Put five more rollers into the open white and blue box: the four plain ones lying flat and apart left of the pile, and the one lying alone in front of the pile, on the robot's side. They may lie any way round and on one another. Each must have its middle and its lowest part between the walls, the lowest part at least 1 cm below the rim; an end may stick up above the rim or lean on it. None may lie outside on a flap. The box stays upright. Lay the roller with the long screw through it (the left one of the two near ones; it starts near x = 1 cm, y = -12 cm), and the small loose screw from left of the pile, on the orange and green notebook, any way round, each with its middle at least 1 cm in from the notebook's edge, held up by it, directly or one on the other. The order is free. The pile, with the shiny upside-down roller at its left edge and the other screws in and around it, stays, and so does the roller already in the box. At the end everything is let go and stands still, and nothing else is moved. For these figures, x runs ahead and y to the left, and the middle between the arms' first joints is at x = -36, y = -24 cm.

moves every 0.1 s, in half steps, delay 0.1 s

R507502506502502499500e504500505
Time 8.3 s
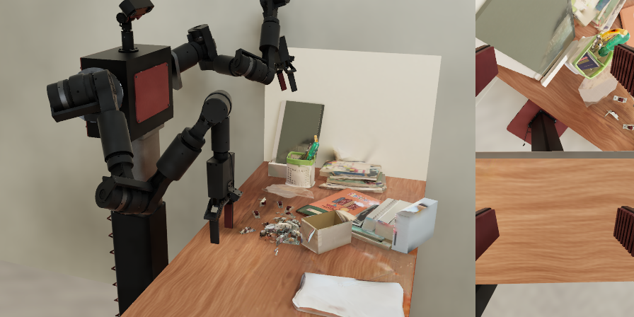C520 R491677580501600497465498406087e440646574 L554632799528596492533483407087e523602753

R533508531508504497500e515502518
R561516556514506497500e529502534
R584522584520508497500e545502552
R603526612523510498500e555500569
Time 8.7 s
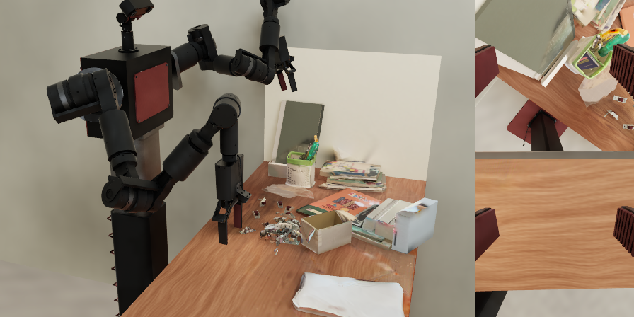C520 R501681589502600505460506409087e445645580 L554632799528596492533483407086e523601753

R615530639523510500500e564494583
R619530663522510501500e569484594
R616530683518508502500e569476602
R610528701513506502500e568464611
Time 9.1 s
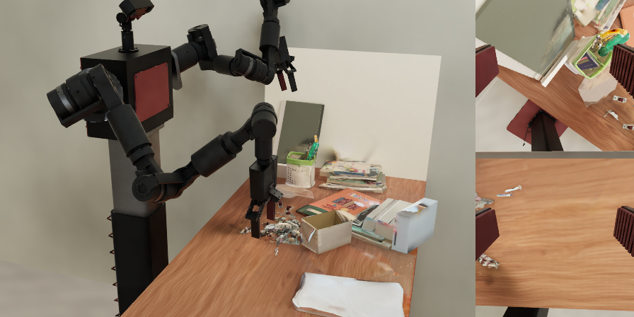C520 R525689619502598519451518415087e458642598 L554632799528596492533483407086e523601753

R595526708507504502500e564454617
R576522707499500503500e557444620
R560518698493498498500e548436619
R546514679487498494500e535436613
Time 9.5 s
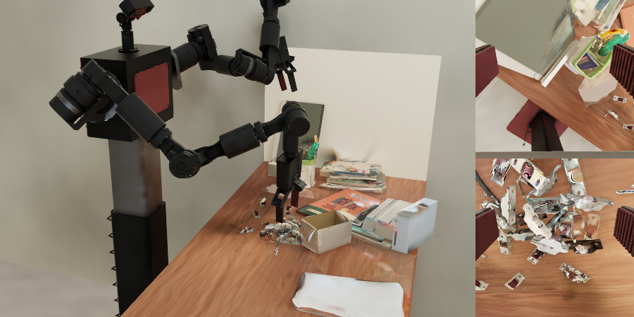C520 R543695659502598518447516417087e469633620 L554632799528596492533483407086e523601753

R535510653484496491500e526434606
R528504630483494487500e516436596
R521502605483496487500e508442585
R519498580484496487500e502450570
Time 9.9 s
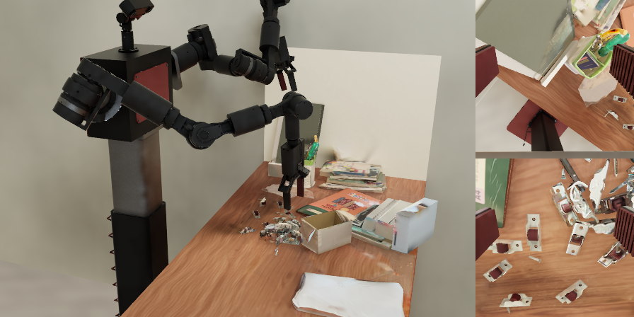C520 R549698681507599507448510415087e473622637 L554632799528596492533483407086e523601753

R512494557488496490500e500464551
R507494536493498494500e499476532
R503494520e498490513
R501494515
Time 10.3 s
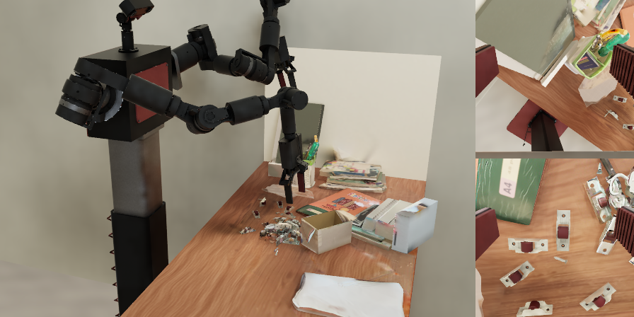C520 R551699690513599499449506414087e473616646 L554632799528596492533483407086e523601753

R500494513
R498494511
R498494511
R500494513
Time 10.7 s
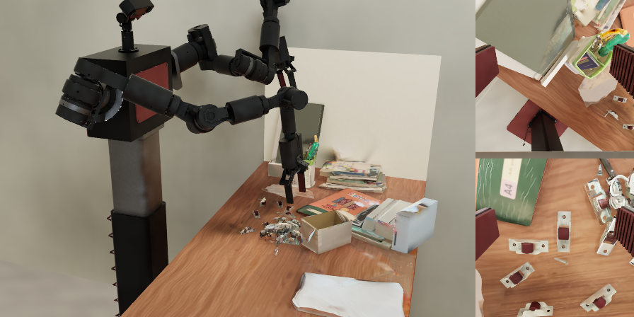C520 R551698690514599499449506414087e473615646 L554632799528596492533483407086e523601753

R501498508
R499498504
hold
hold
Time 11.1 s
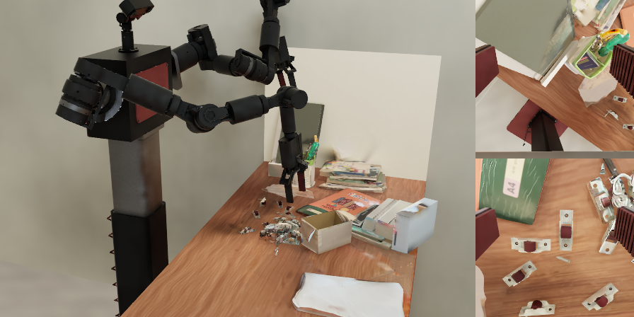C520 R552698691514599499449506414087e473615647 L554632799528596492533483407086e523601753

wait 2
R496504501500500500495
R494510500501500502495
R493514498501500502495
R493512498499500503490
R494512500499500503490
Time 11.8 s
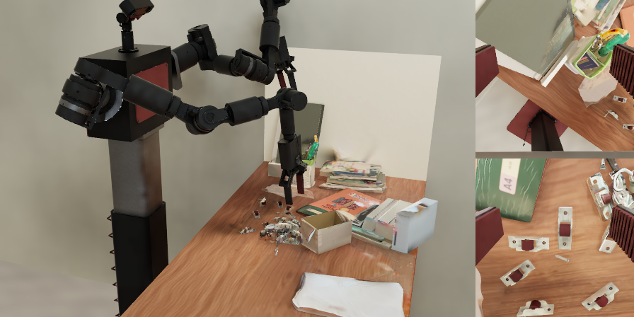C520 R550700691513599499449506414081e473616646 L554632799528596492533483407086e523601753

R494512500501502502490
R494514500501502502490
R494514500501500502490
R496512499501500502490e504496492
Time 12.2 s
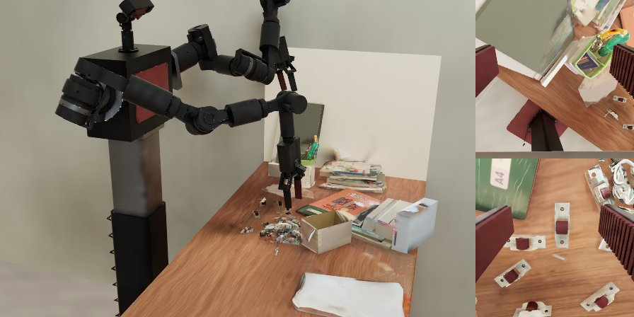C520 R549703691511599499448505415062e473617647 L554632799528596492533483407086e523601753

R496512499500500500490e504494492
R497510497498500501490
R497512497499500503490
R497512499501500502490
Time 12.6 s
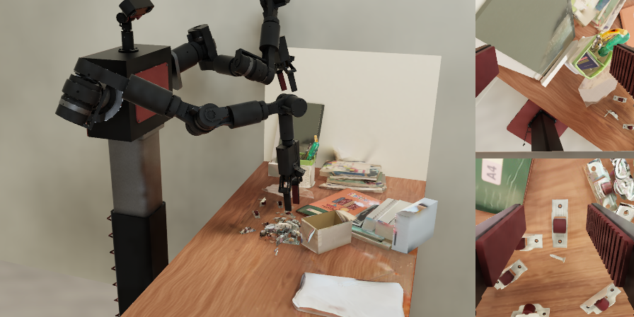C520 R548705691510599499448505415049e473616646 L554632799528596492533483407086e523601753

R498512501500500500490
R498512501500500500490
R498512501500500500495
R499518498
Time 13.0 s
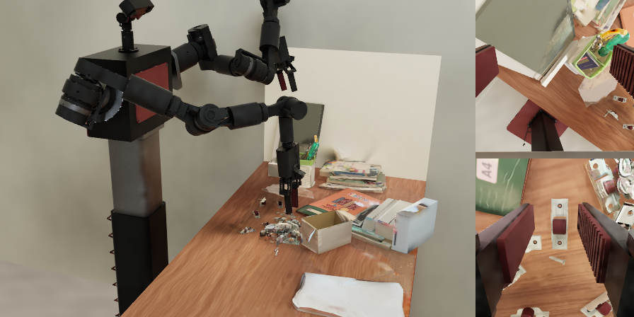C520 R548707691510600500448505415035e473617646 L554632799528596492533483407086e523601753

R500524500
R498520501
R497516499
R499512498
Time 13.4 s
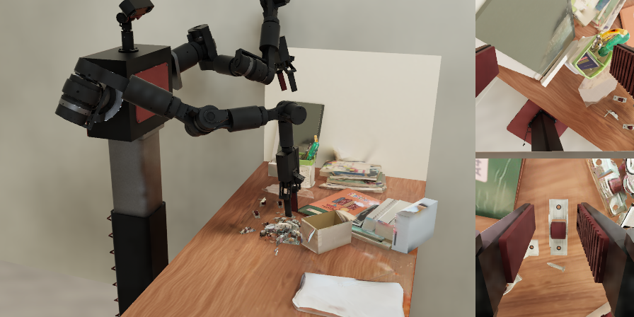C520 R548711691510600500448505415035e472617647 L554632799528596492533483407086e523601753

R500510500e504490499
R500506500500500500495e504490499
R500502500500500500495
R502502499500500500490
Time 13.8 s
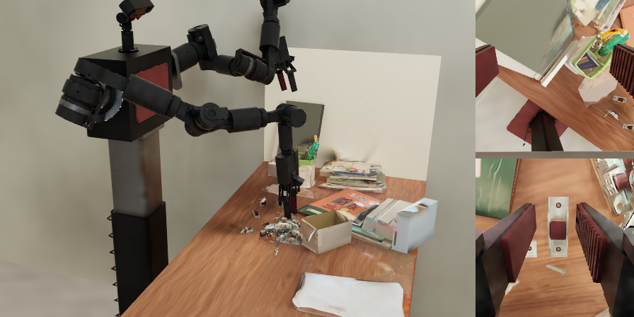C520 R547713691510600500448505415032e473617646 L554632799528596492533483407086e523601753

R500502500500500500490
R500500500500500500490
R502500499500500500490
R503500501500500500490
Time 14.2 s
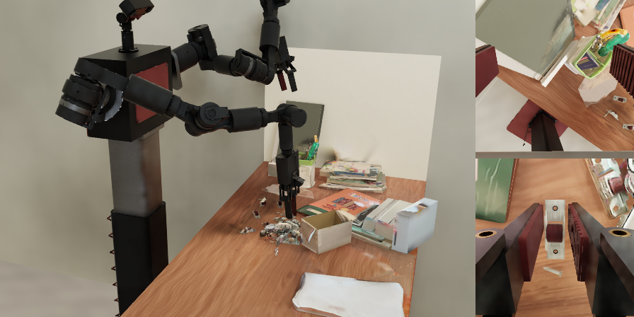C520 R547713690509600499448504415019e473617646 L554632799528596492533483407086e523601753

R501500502500500500492
R500500500500500500492
R500500500500500500495
R500502500500500500495
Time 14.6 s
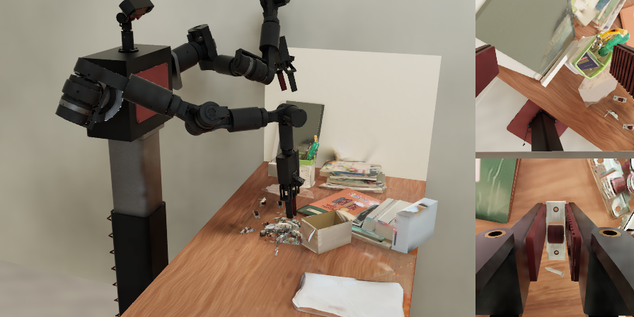C520 R547713691509600499448505415015e473616647 L554632799528596492533483407086e523601753

R500490500500500500505
R500476500
R500472500
R502472499
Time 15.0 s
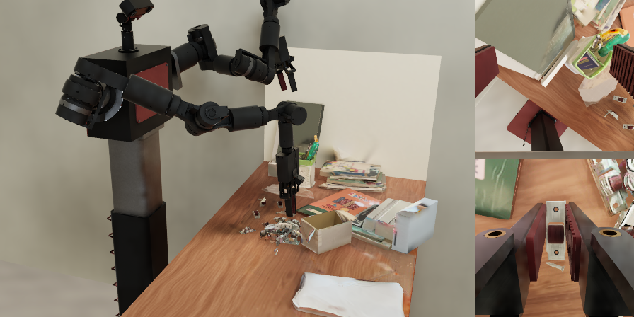C520 R547711691509600500448505415015e473616646 L554632799528596492533483407086e523601753

R502472499
R502470499
R502470499
R501470502
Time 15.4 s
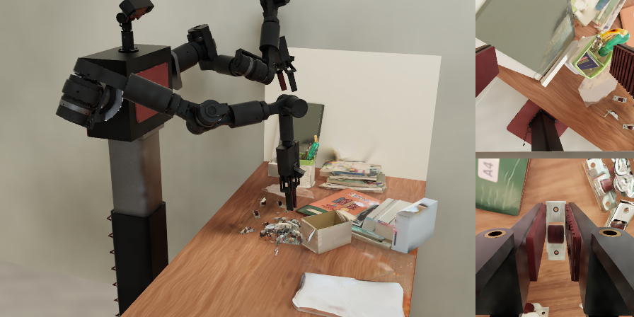C520 R547704691509600500448505415015e474615645 L554632799528596492533483407086e523601753

R500484500
R502496499
hold
hold
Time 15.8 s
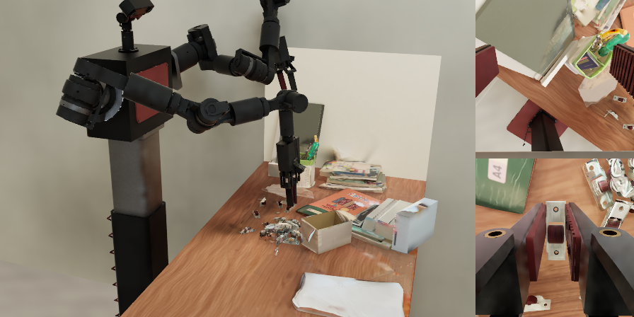C520 R547702691510600500448505415015e474614644 L554632799528596492533483407086e523601753

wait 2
R521488477503508497500e505500483
R575458415509530490500e515496443
R629424340515552482500e524486402
R647398291516562475500e523480377
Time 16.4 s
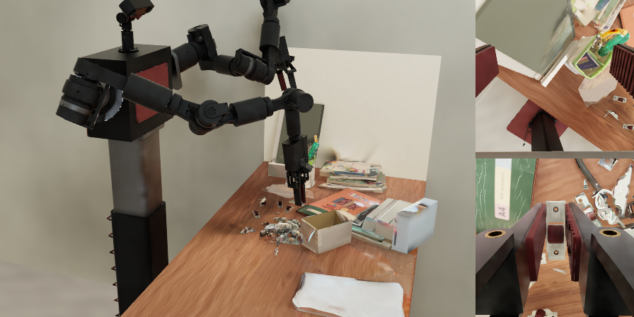C520 R558696679514599503436511424015e476613637 L554632799528596492533483407086e523601753

R627392289514556476500e514478382
R578422348509536484500e505482421
R532466435504514492500e501492468
R506494487
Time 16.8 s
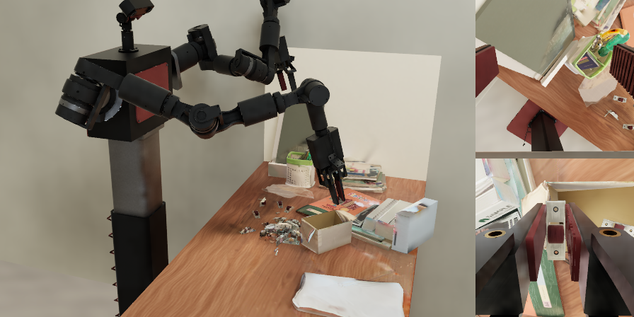C520 R580678644530595503417528451015e479610617 L554632799528596492533483407086e523601753

hold
hold
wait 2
R500510500
R498522501
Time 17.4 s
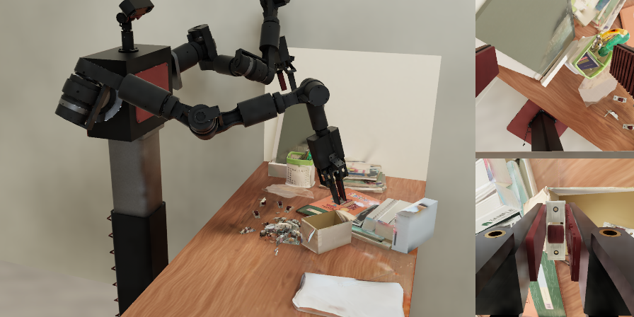C520 R580678644530595503417528451015e478611617 L554632799528596492533483407086e523601753

R498528501
R496528501
R496528501
R499528503
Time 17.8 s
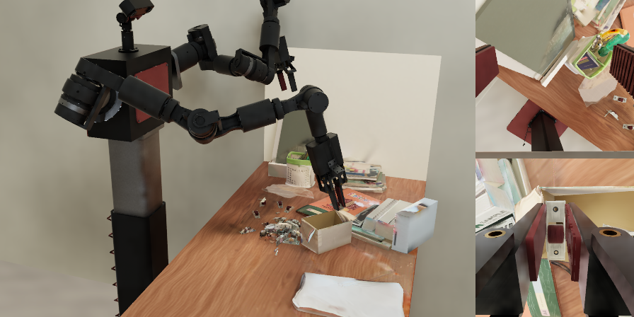C520 R579684644530595503417528451015e477613616 L554632799528596492533483407086e523601753

R499528503
R496528501
R496528501
R498528501
